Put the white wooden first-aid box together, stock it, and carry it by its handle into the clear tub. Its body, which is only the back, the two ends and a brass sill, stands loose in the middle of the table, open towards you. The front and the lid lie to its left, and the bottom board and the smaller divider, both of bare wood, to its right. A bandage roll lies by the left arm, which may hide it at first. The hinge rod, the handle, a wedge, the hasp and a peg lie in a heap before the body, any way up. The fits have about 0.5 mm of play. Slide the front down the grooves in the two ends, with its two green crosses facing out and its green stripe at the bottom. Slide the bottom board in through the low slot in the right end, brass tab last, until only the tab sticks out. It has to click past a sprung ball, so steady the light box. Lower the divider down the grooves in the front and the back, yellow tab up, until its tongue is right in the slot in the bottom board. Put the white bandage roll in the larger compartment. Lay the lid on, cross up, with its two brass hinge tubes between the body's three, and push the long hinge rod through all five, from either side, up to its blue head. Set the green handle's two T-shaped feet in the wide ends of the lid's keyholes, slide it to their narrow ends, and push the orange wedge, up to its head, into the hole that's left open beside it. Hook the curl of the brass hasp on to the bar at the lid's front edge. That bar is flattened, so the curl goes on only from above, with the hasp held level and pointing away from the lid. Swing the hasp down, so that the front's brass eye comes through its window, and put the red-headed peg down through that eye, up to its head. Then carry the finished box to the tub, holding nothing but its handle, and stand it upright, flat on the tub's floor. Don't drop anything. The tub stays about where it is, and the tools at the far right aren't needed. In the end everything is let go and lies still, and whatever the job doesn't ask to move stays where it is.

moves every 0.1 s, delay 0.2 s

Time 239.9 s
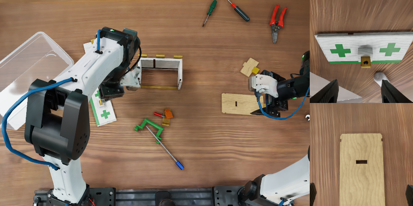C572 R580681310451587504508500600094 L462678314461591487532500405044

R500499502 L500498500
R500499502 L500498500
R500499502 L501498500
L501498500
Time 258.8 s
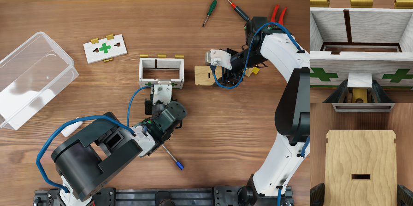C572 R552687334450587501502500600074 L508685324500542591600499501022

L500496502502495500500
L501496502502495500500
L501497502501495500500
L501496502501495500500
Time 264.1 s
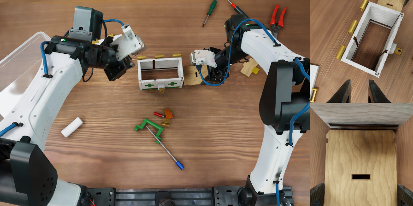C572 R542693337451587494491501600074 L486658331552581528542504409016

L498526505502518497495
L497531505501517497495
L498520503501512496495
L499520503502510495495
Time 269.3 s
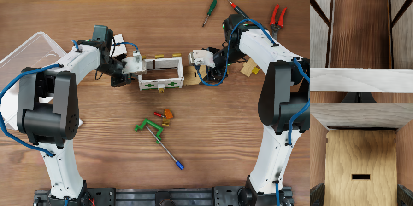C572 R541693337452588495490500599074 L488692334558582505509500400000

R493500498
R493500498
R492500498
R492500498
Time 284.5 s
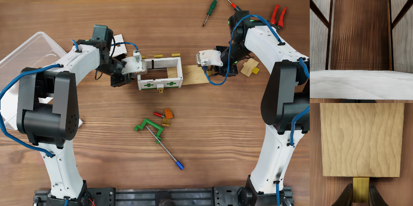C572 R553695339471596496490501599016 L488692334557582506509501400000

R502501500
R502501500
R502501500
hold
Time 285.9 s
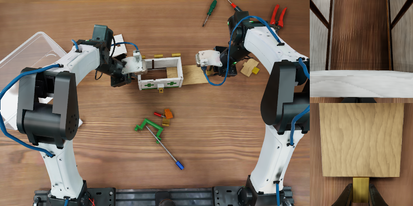C572 R553695339471596497491500600016 L488692334558582506509501400000

R486500495497501500500
R484500497498501500500
R481499500500500501500
R479499502501500502500
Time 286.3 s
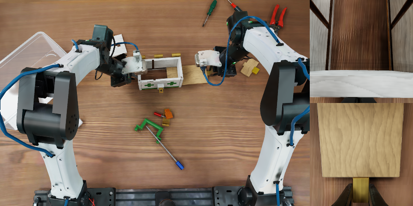C572 R553695339473596497492500600016 L488692334558582506509501400000

R476499502502500503500
R475499500501499503500
R473499496499499504500
R473499494497499504500 L502500500
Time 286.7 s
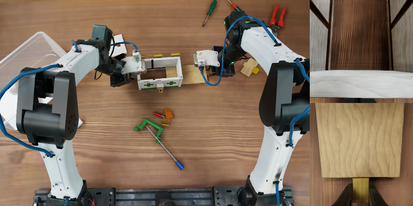C572 R552695340475597499493499600016 L487692335557582506509501400000

R471499492496499505500 L502499500
R468499494498499506500 L502500500
R466499497499498507500 L503500500
R466499496498498508500 L502500500
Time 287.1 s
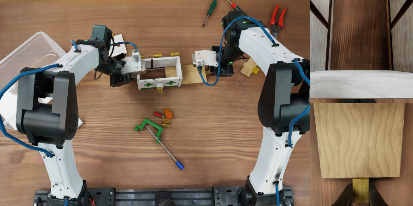C572 R551695339478598499494500600016 L487692335557582506509501400000

R464499497500498508500 L503499500
R462499499501497509500 L503499500
R461499497499497509500 L502499500
R461499493497498510500 L503499500
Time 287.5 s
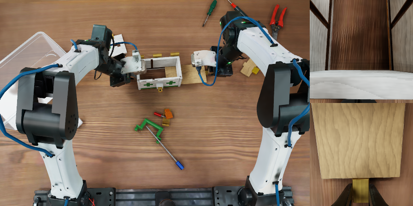C572 R551696340480598500494499600016 L487693335557582506509501400000

R462499493497497511500 L503499500
R462499494497497511500 L503499500
R462499494497497511500 L503499500
R462499494497497511500 L503499500
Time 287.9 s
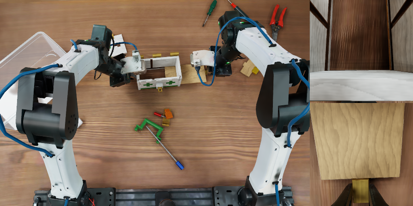C572 R551696340482598500495499600016 L487693335557582506509501400000

R462499494497497511500 L503499500
R462499494497497511500 L503499500
R462499494497497511500 L503499500
R462499494497497511500 L503499500
R462499494497497511500 L503499500
R462499494498497511500 L503499500
R462499494498497511500 L503499500
R462499494497497511500 L503499500
R462499494497497511500 L503499500
R500500500500500500500 L503499500
L502499500
R498500500 L502499500
R497500500 L502499500
R500500500 L502499500
R503499500 L502499500
R503499500
R502499500
R502498500 L497500502
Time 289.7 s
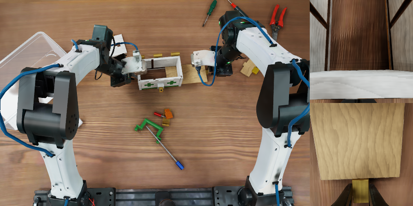C572 R553696340482598500494499600016 L488692334558581505508500400000

R500498500 L496500502
R499498500 L496500502
R498498501 L496500502
R498498500 L496500502
R498498501 L496500502
R498498500 L496500502
R498498501 L496500502
R498498501 L496500502
R498498501 L496500502
R498498501 L496500502
R498498501 L496500502
R498498501 L497500502
R498498501 L497500501
R498498501 L497500501
R498498502 L497500501
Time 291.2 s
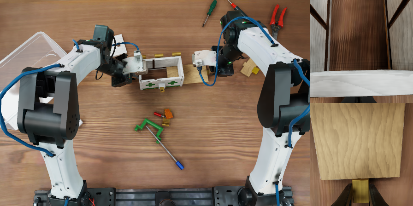C572 R553696340482598500494499600016 L489692334558581505508500400000

R499498502 L497501501
R499498502 L497501500
R499499502 L498501500
R500499502
R500499502
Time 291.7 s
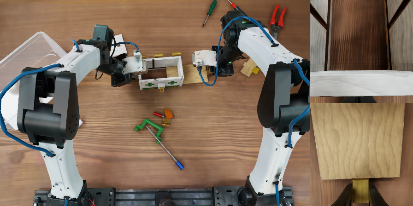C572 R552695340481598500494499600016 L489692334558581505508500400000

R501499502
R501500502
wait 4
R501501500500500500500
R502502500499499502500
R502504500499499504500
R502505501499498506500
R502508499498498507500
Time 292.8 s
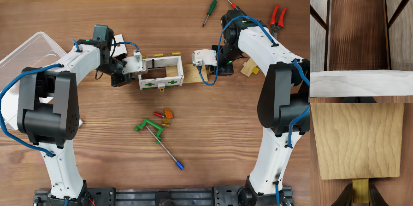C572 R552695341480598501493498600016 L488692335558581505508501400000

R502509499497498506500
R503511499497498505500
R503512498496499504500
R503514496496499502500
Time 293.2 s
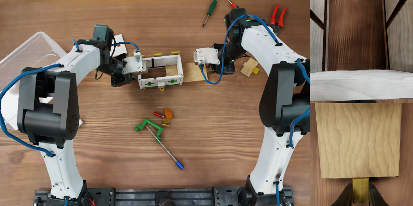C572 R552693342474596502491496600016 L488692335558582505508501400000

R503515495496500501500
R503515495496500501500
R504515494496500500500
R504513495496500500500
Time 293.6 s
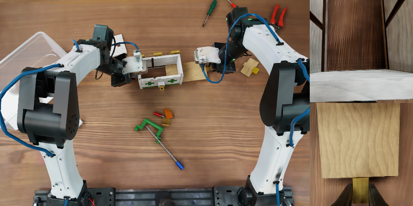C572 R552693342472596501491496600016 L488692335558582505508501400000

R504509496
R505507497
R505506497
R505505497
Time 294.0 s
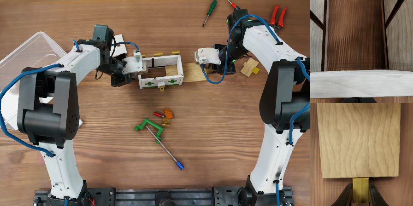C572 R552695341470595499492498600016 L488692335558582505508501400000

R505504498
R505504498
R505502498
R505501498499499498500
R504500499
R504500499
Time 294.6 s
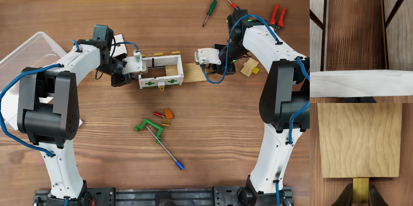C572 R552695341470595498491499600016 L488692335558582505508501400000

R504500500
R504500500
R504500500
R504500500
R504500500
R504500500
R503500500
R503500500
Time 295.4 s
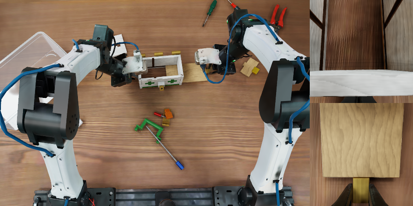C572 R552695341470595497490500600016 L488692334558582505508500400000

R502500500
R502500500
R502500500
R502500500
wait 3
R500500498499499499500
R498500496497499499500
R496500499499499499500
R492500504502498500500
R488501507503498502500
R485500508504498503500
R483500506502497503500
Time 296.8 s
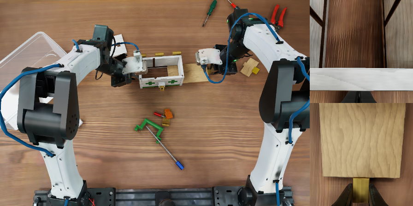C572 R554695341474596496490501600016 L488692334558582505508500400000

R482500503500497503500
R481500500498498503500
R479499498497498503500
R476499500500499504500
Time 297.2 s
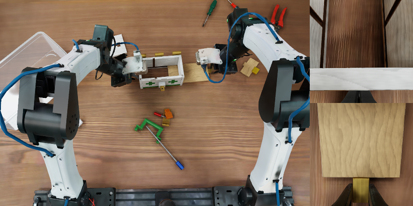C572 R554695341475597497489501599016 L488692334558582505508500400000

R473500502502499504500
R470499503503499505500
R468499504504499506500
R467499499501500507500
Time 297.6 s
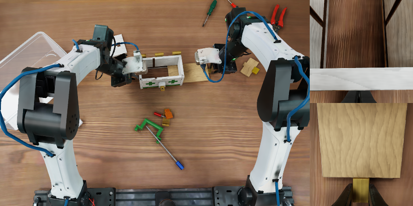C572 R554696342477597497488501599016 L488692334558582505508500400000

R467499493498500507500
R465498490496500507500
R463498488495500508500
R460498492497500509500
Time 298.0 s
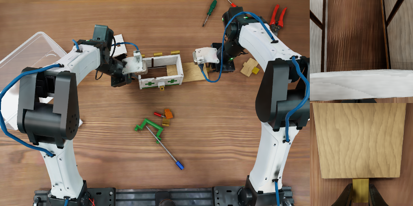C572 R553696343479598498488499599016 L488693334557582505509501400000

R458497495499499510500
R458497495500499510500
R456497496500498511500
R454497497502498512500
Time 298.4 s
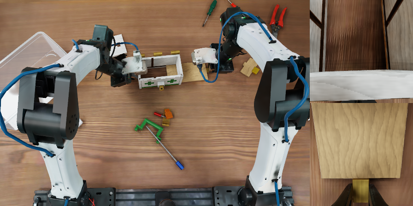C572 R552696342482598498490500599016 L488693335557582506509501400000

R454497498502498512500 L502499499
R455496493499498512500 L503499499
R456495489497498513500 L503499499
R456495490497498513500 L503498499
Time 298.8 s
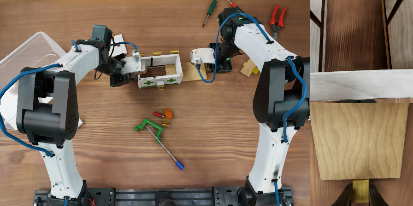C572 R552697343483599500490499599016 L487693335557582506509501400000

R456495490497498513500 L503498499
R456495491497498514500 L503498499
R456495491498498514500 L503499499
R456494492498498514500 L503499499
R456495491497498514500 L503499499
R457495490497497514500 L503499499
R456494491498497514500 L503499499
